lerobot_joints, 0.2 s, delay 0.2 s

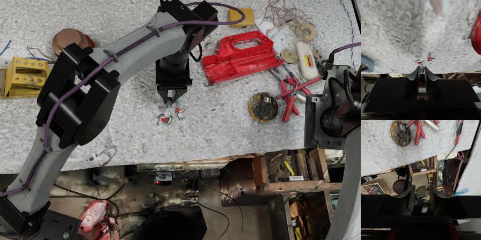R joints -8 89 84 -64 1 -22, 316 -292 178, 35 -7 -93, 22 -96 15, 39. L joints -25 130 112 -72 0 -44, 364 29 53, 0 0 -100, 32 -95 0, 14. Camera -2 -3 843, 37 -1 -93, 28 -95 13
{"right_j1.pos": -8.3, "right_j2.pos": 89.2, "right_j3.pos": 84.5, "right_j4.pos": -64.4, "right_j5.pos": 0.9, "right_j6.pos": -22.4, "right_grip.pos": 45, "left_j1.pos": -25.4, "left_j2.pos": 130.0, "left_j3.pos": 112.0, "left_j4.pos": -72.0, "left_j5.pos": 0.4, "left_j6.pos": -44.0, "left_grip.pos": 16}

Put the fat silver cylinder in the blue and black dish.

{"right_j1.pos": -8.3, "right_j2.pos": 89.1, "right_j3.pos": 84.6, "right_j4.pos": -64.6, "right_j5.pos": 0.9, "right_j6.pos": -22.5, "right_grip.pos": 46, "left_j1.pos": -25.3, "left_j2.pos": 129.9, "left_j3.pos": 112.6, "left_j4.pos": -74.8, "left_j5.pos": 0.0, "left_j6.pos": -44.5, "left_grip.pos": 13}
